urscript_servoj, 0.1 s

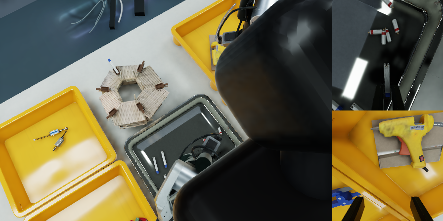R joints -52 -72 48 -95 -67 74 -101, 332 -360 105, -3 -11 -99, 73 -68 5, 62. L joints -16 26 -55 -124 6 79 91, 125 4 47, 12 -31 -94, -91 -42 2, 6. Camera 89 156 891, 28 -19 -94, -57 -82 0
servoj([-0.9042, -1.2631, 0.8439, -1.6564, -1.1658, 1.2843, -1.7625]) # right
rq_move(3) # right
servoj([-0.2725, 0.4596, -0.9517, -2.1567, 0.1058, 1.3718, 1.5951]) # left
rq_move(230) # left

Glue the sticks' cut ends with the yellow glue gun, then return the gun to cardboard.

servoj([-0.9678, -1.1908, 0.8948, -1.5006, -1.1502, 1.2491, -1.9569]) # right
rq_move(0) # right
rq_move(255) # left
